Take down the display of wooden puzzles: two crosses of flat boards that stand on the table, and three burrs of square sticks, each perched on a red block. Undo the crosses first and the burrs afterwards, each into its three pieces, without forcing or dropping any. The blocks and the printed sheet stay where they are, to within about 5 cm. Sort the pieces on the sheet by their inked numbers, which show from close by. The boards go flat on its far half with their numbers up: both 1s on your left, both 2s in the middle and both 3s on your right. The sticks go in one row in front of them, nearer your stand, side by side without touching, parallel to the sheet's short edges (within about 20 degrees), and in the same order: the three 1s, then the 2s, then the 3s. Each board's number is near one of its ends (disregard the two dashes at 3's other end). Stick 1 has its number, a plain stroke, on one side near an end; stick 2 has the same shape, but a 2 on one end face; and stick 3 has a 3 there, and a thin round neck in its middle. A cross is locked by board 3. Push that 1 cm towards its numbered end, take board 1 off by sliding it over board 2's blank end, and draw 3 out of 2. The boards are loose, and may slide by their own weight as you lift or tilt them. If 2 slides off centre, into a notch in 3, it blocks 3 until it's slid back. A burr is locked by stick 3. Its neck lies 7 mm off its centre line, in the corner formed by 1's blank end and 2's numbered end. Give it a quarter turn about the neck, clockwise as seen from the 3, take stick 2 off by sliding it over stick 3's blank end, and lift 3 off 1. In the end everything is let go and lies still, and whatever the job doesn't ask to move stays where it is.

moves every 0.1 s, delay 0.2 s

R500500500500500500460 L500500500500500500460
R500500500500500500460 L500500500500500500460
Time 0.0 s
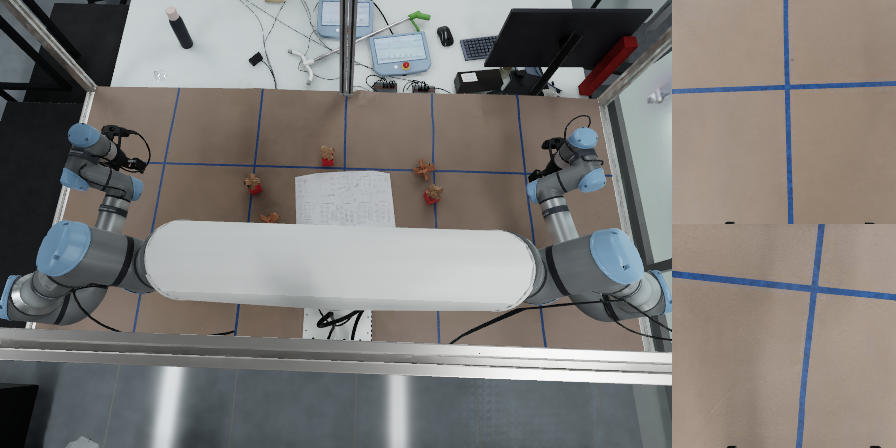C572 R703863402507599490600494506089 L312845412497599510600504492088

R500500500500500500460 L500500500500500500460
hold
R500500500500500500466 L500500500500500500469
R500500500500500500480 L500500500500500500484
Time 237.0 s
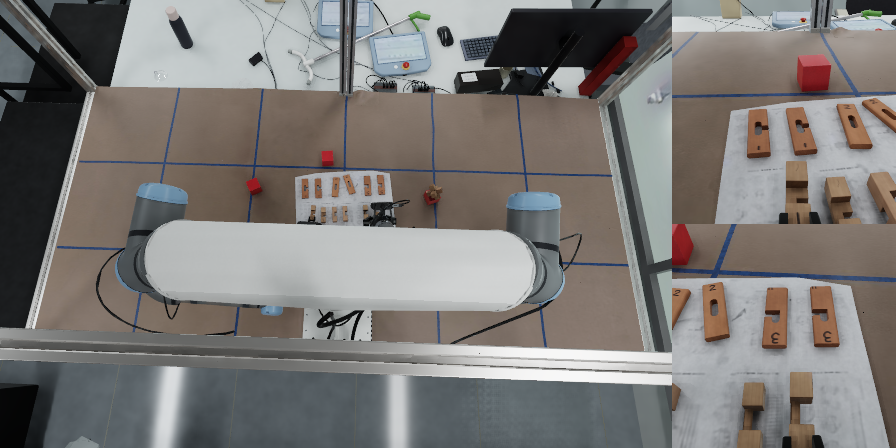C572 R545898384497584555600501505017 L478898382505558581600501493018

R500514500 L500512504
R500511500 L500509502
R500507499 L500505502
R499504499 L500503501
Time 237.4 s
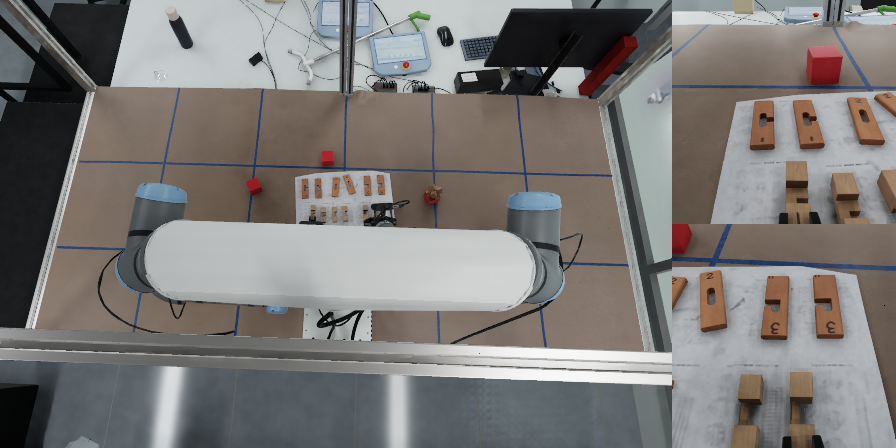C572 R545902384495584554600501507017 L478902383500559581600502498018

R499502499500499500514 L500501501501500500514
R499501499501499500512 L500500501501500500510
R499500499500499500512 L500499501501500500510
R500499499500500500512 L500498501500500500510
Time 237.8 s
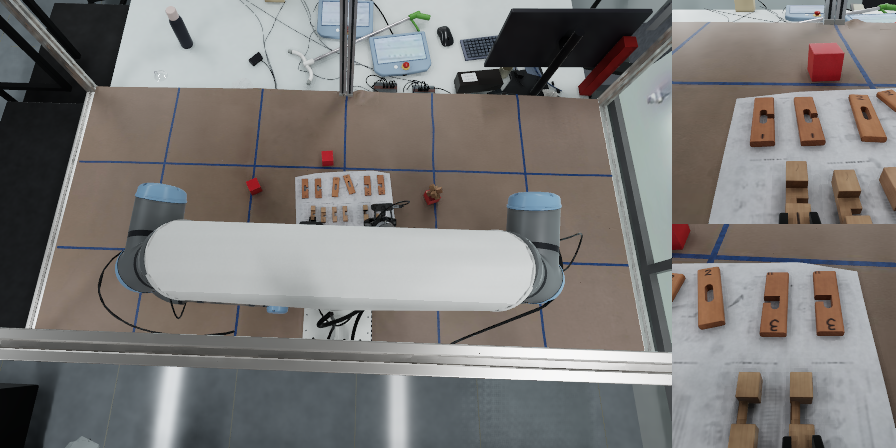C572 R545903384495584553600501507017 L478903383500559581600502499018

R500496499500500500507 L500495500
R500492500 L500491500
R500484500 L500483500
R501477500 L499477500
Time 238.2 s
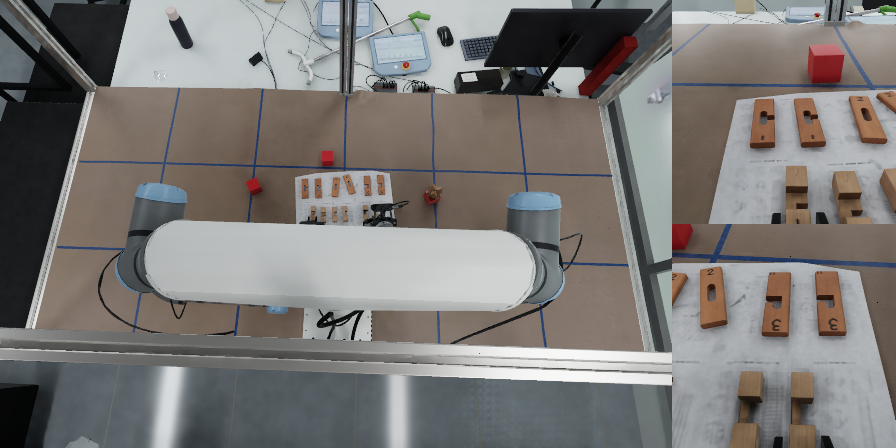C572 R545903384495584554600501507029 L478903384500559581600502499028

R501470500 L499470500
R501464501 L499465500
R501471501 L499472500
R501479501 L499480500
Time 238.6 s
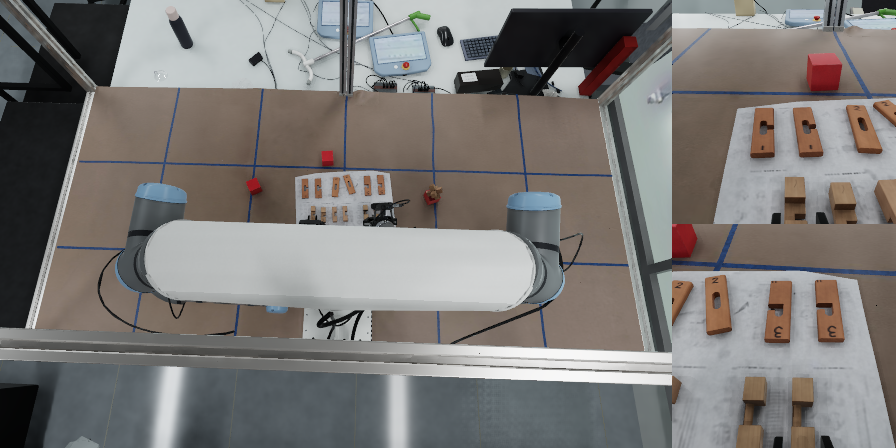C572 R545898384495584554600501507029 L479898384500559581600502499028

R501487501 L499489500
R501493501 L499494500
R501497501 L499498500
hold
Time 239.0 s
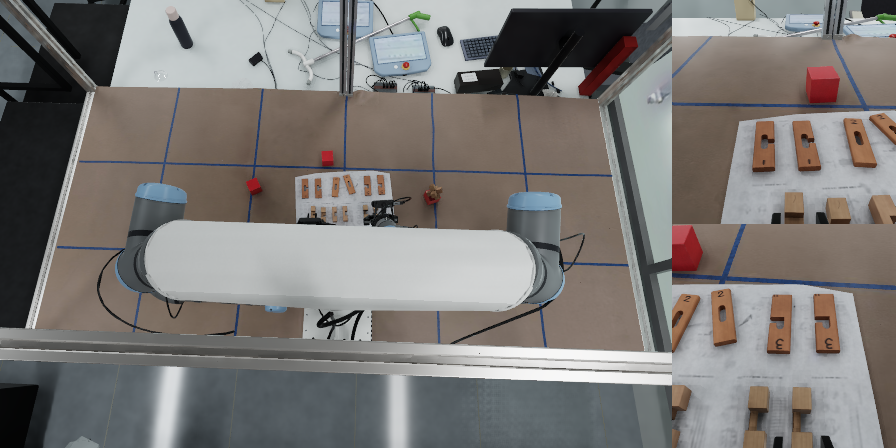C572 R545892384495584554600501507029 L479892384500559581600502499028

hold
R500502500 L500502500
R500502500
R500502500
R500502500
hold
R502500501500500499500
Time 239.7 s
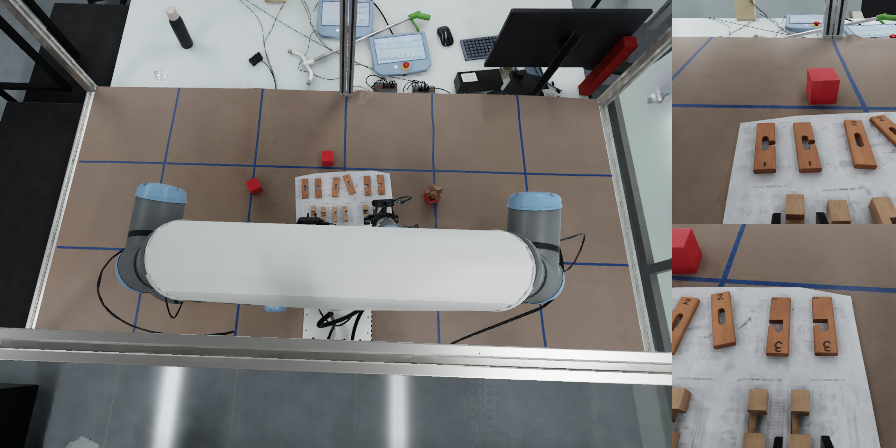C572 R545892384495584554600501507029 L478891384500559581600502499028

R507499506499500495500
R515498513498499490500
R526495522496499484500
R537491529494499478500
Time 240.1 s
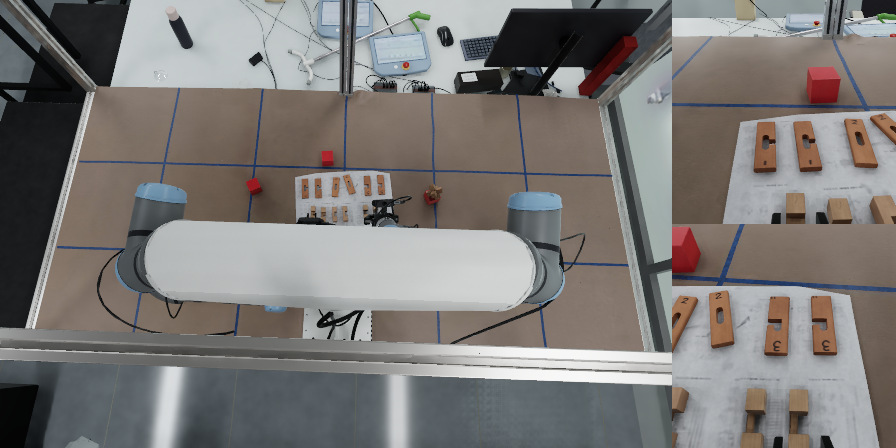C572 R546892384496584553600500507029 L478892384500559581600502499028

R548485534491500474500
R558479536489501470500
R567472535486503469500
R573465532484504468500
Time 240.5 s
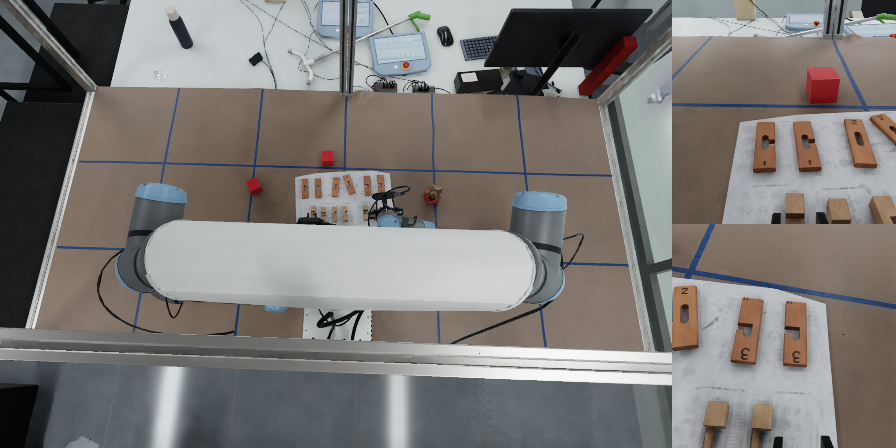C572 R554891390510587549598484508029 L478892384500559581600502499028

R575459527483506469500
R574454521482507472500
R570452514482508475500
R562453508484508479500
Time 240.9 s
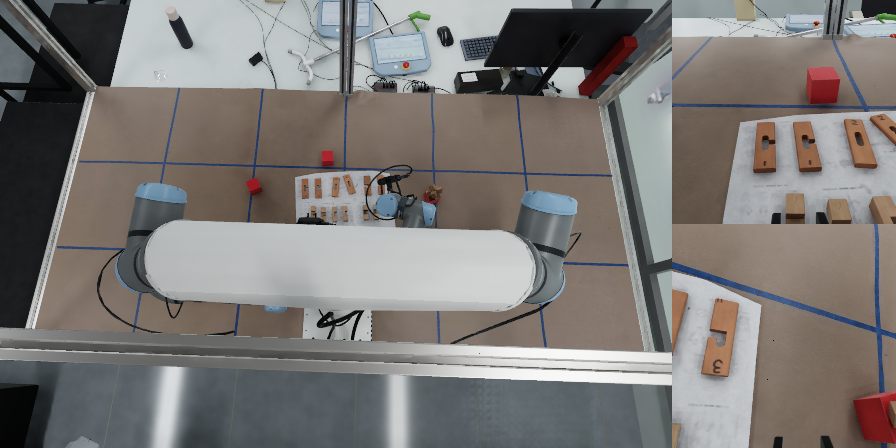C572 R571884398534587537591460509029 L478892384500559581600502499028

R551458504486508483500
R538467501489506488500
R524478500493504493500
R514486499496502496500
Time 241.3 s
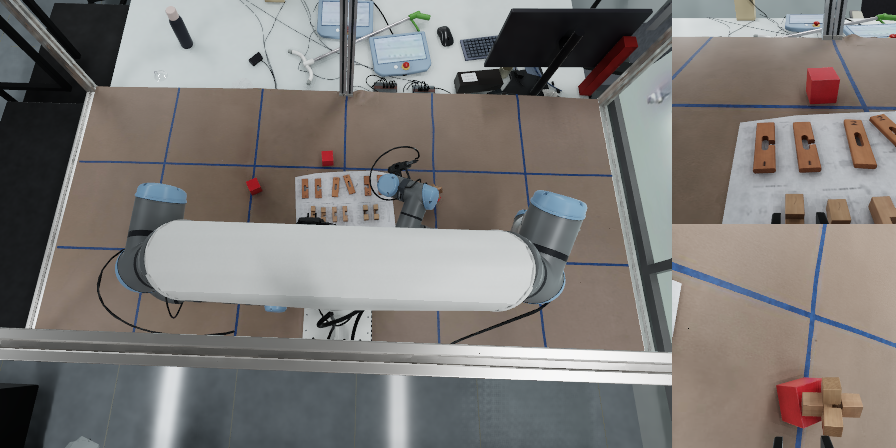C572 R587874400551583522583446510029 L478892384500559581600502499028

R507492499498501498500
R503495500
R501497500
R500497500
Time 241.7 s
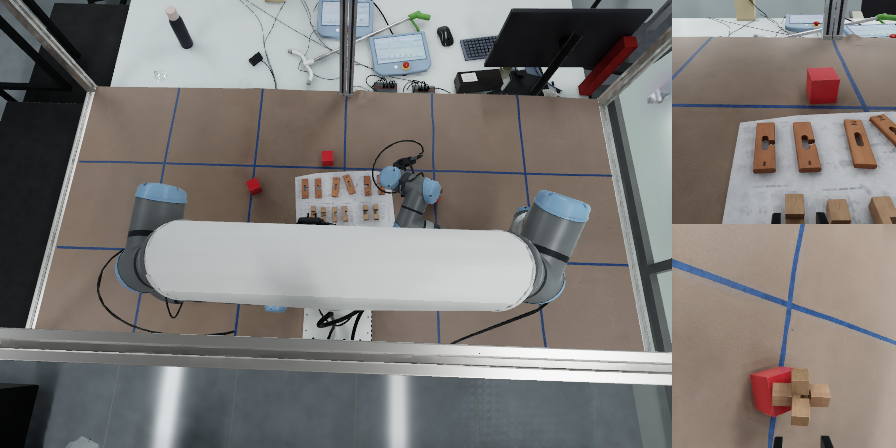C572 R591870400556581516581442511029 L478892384500559581600502499028

R499498500
hold
hold
hold
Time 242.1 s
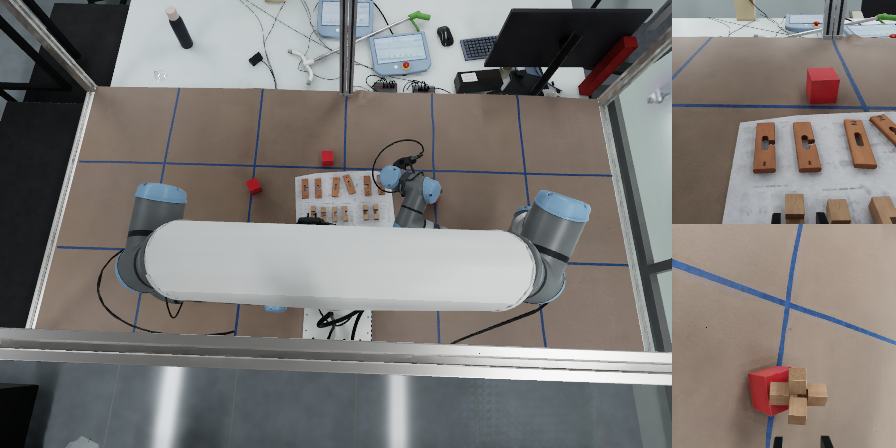C572 R591869400556581516581442511029 L478892384500559581600502499028

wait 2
R504505501501501500500
R507510502
R511515503502502500500
R514519504503502499500
R512516503502502499500
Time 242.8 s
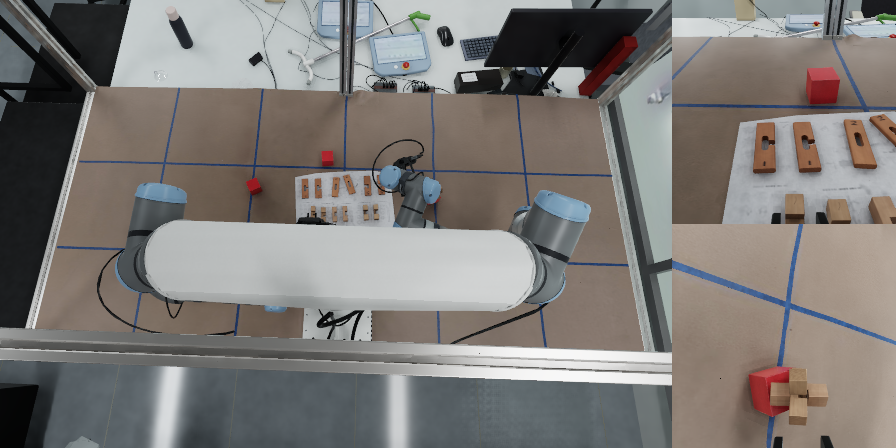C572 R592870400556581516581442510029 L478892384500559581600502499028

R512517503503502499500
R511518503502502499500
R512519503503502499500
R513521503503502499500
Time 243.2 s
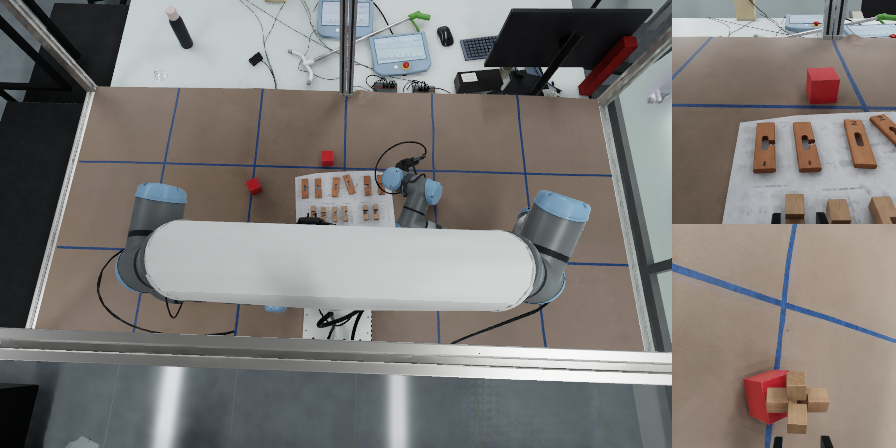C572 R595873401557581517581442508029 L478892384500559581600502499028

R511517502
R511517502
R512518503
R513519504
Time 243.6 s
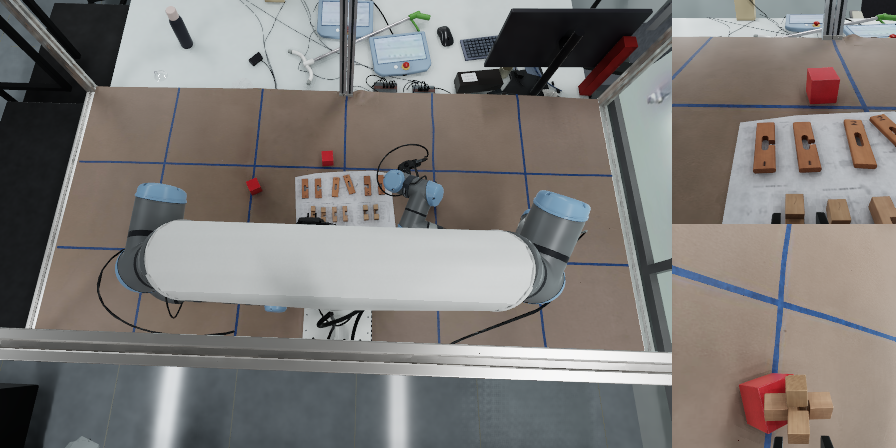C572 R597877402557580518581441505029 L478892384500559581600502499028

R511516503
R510513503
R508511502
R507508502
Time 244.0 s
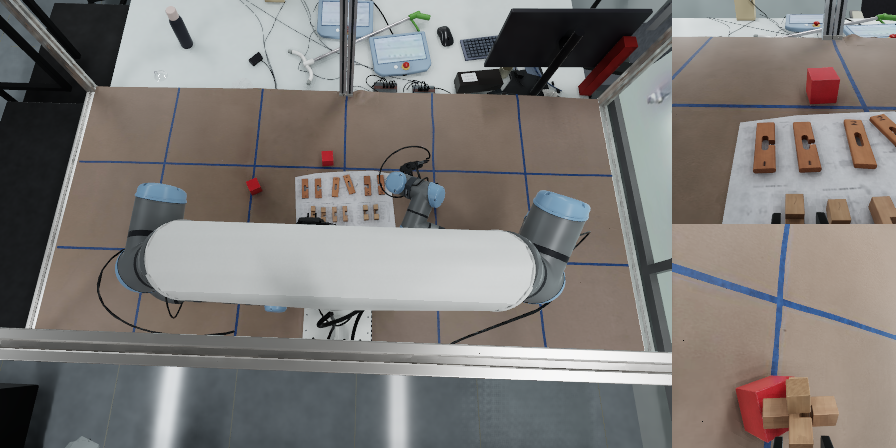C572 R600881402557580518581441504029 L478892384500559581600502499028

R505506502
R504504501
R503503501
R502502500500500500471
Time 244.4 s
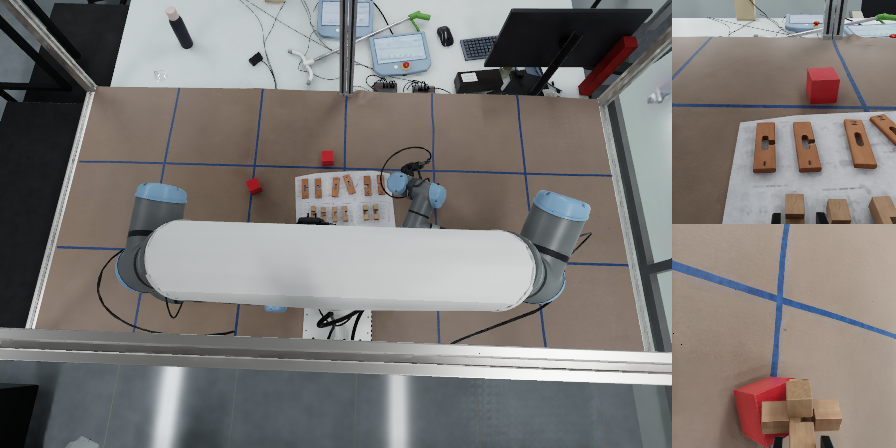C572 R601883402557580518581441504029 L478892384500559581600502499028

R502501500500500500471
R502501500500500500471
hold
R501500500500500500483
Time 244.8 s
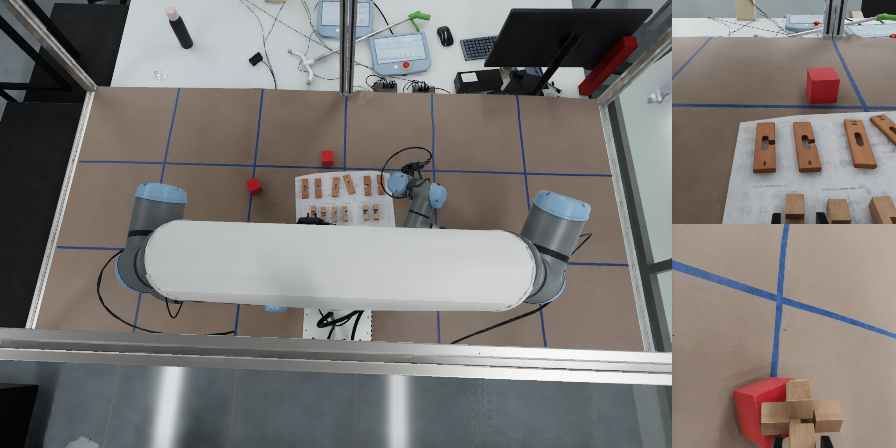C572 R601884403557580518581441504029 L478892384500559581600502499028

R500500500500500500483
R500498500500500500483
R500495500
R500488500
R500482500
R499473500
R498465500
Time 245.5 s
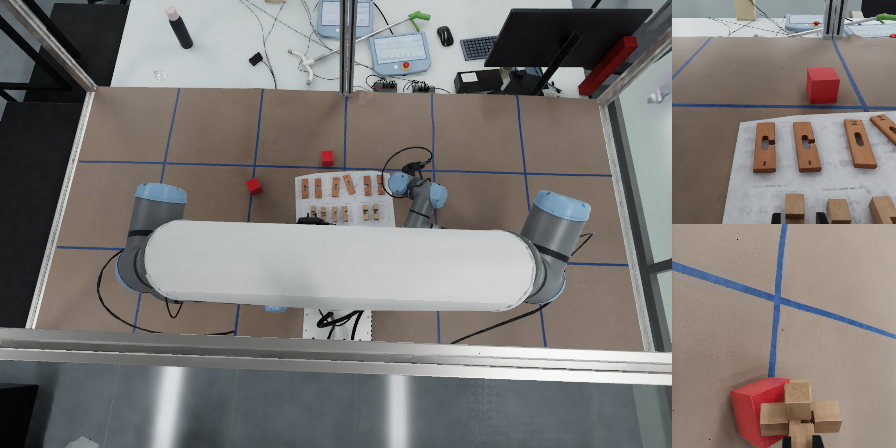C572 R602883403558580518580441504018 L478892384500559581600502499028

R498448500
R498433499
R498443499
R499458499
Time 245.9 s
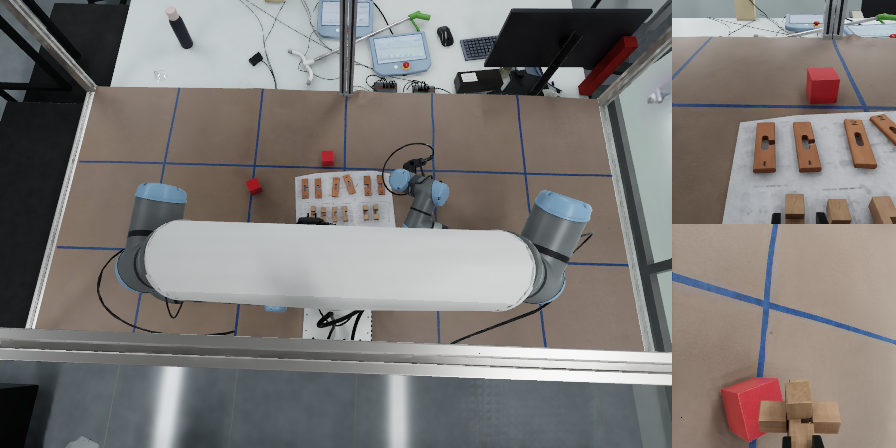C572 R602875403558580518580441504018 L478892384500559581600502499028

R499475499
R499487499
R499493500
R498496500
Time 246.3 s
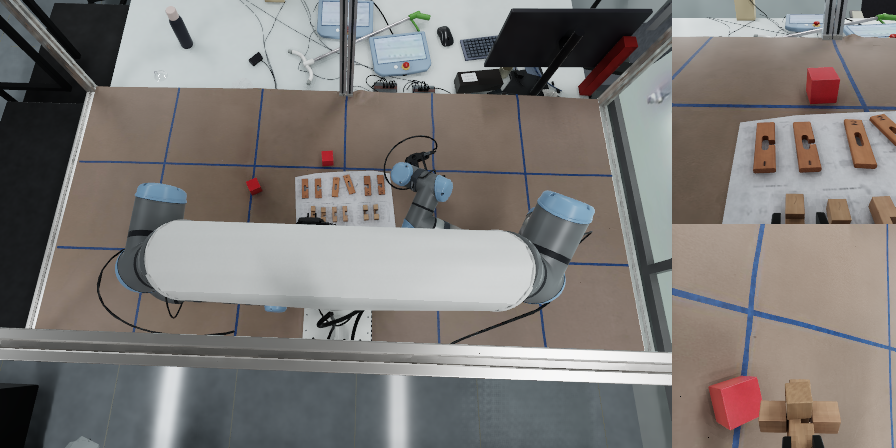C572 R602864403558580518580441504018 L478892384500559581600502499028

R498498500
hold
hold
hold
